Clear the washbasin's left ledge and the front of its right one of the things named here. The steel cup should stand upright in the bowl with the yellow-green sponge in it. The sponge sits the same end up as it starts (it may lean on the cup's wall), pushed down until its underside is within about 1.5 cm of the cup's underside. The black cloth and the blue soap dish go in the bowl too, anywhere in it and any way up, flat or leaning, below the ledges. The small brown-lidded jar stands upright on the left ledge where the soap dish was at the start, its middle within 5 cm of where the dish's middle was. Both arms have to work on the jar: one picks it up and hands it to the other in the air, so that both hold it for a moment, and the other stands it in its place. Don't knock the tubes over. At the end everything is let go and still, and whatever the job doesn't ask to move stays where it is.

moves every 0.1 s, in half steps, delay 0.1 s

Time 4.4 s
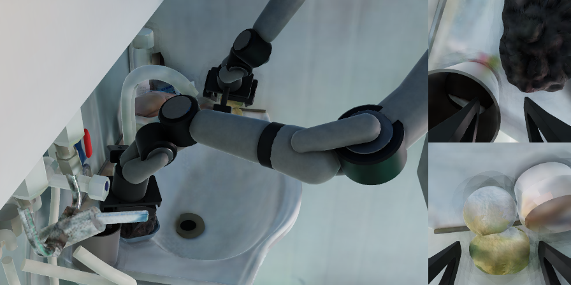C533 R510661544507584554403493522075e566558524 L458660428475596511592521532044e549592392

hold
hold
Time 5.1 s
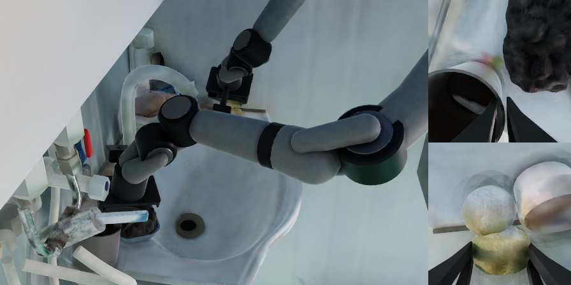C533 R510661545507584554403493522049e566558524 L457660428474596510592522532006e549592392

R502500500500500500490 L502500500500500500494
R500500500500500500490 L502502502500500500494
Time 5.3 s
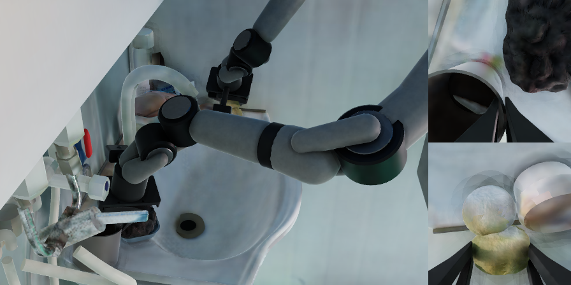C533 R510661545507584554403493522049e566558524 L457660428474596511592522532006e549593392

L502502502500500500494
L502502500
hold
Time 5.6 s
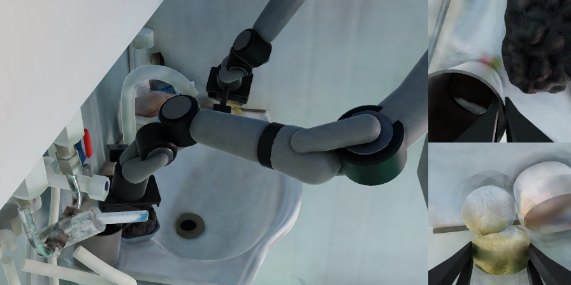C533 R510661545507584554403493522049e567558524 L457660428474596511592522532006e549592392

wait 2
R502492498 L507480493
R501486496 L514460486
R502474490 L547452475502500498494
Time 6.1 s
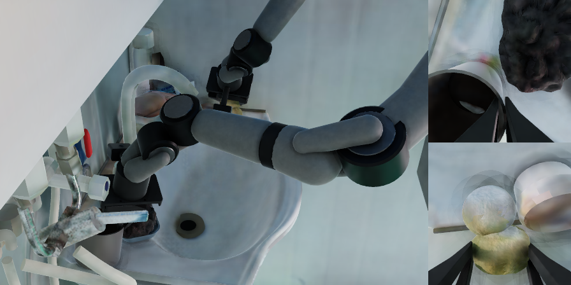C533 R510660544506584555403493522049e567557523 L459658427474596511592521532006e551591389

R504466487 L577450472504502497494
R507460481500496500490 L605472470503504495494
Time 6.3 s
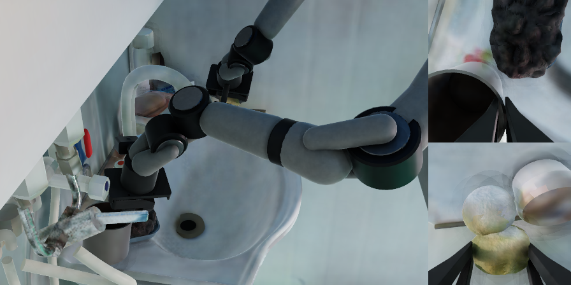C533 R510657543505584554402493521049e568555523 L467652427476596515593519531006e555588383

R507460477502492500490 L620492466503502493494
R506462471502486498490 L626518493506502489494
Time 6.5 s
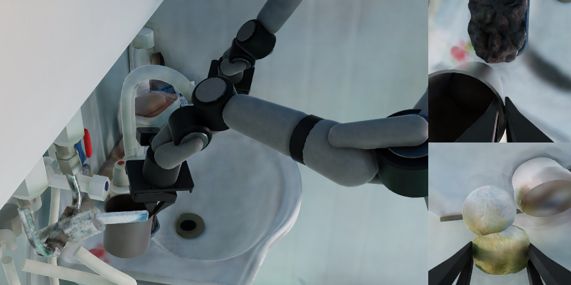C533 R510653540503584554402492518049e569552522 L479650425478596517594517529006e561585375

R505464467500482498490e519470503 L618526521506502489494
R507472465500478498490e519474507 L585538566509504491494
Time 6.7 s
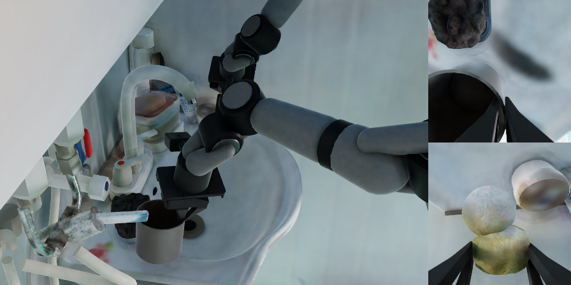C533 R511649537500583556401492511048e571549522 L491653426482596519595512530006e565585370

R505474465500478500490 L557544599509506493494
R503478465500478500490 L540550619509506493494
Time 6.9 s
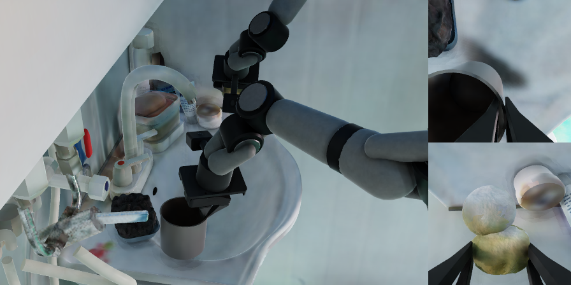C533 R511648534497583555400493506048e572547523 L496656432484596522595510529006e565587370

R499478468500478500490 L539550628509506493494
R498482474500480500490 L529546627509506495494
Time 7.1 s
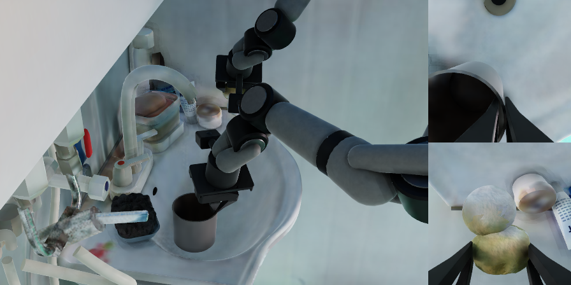C533 R512645529493584554400494497048e574544522 L502663448489596526596504526006e561596377

R499484478502482502490 L521548618507504495494
R502488486502486502490 L514550611507504495494
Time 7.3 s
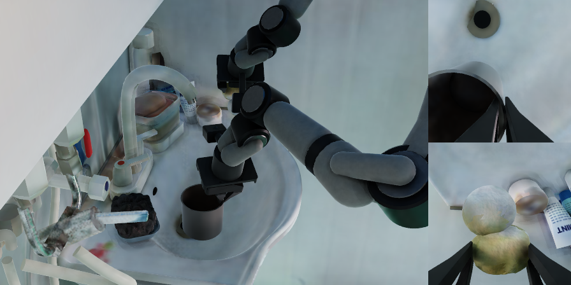C533 R511643527489584553401493491048e575542521 L504668459491596528597502526006e558603383

R500490486502488500490 L508550610506504497494
R499492492500490500490e508498511 L498552597
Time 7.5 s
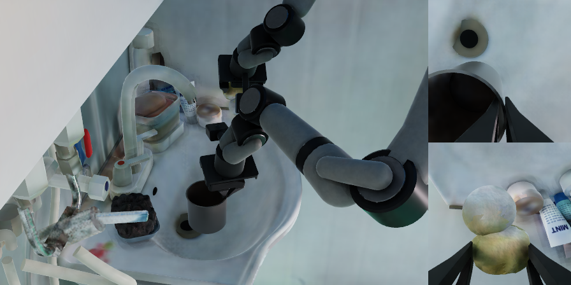C533 R511643525487584553401493487048e576541521 L505674469493595530597500525006e556608391

R501496494502492500490e506500513 L495552590
R506500497 L492548566
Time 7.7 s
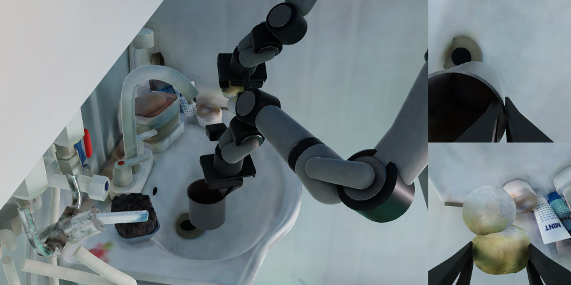C533 R511642525484583553402492483048e577541522 L505680477493595529597499525006e554613398

R505502495 L493546550
L494536527
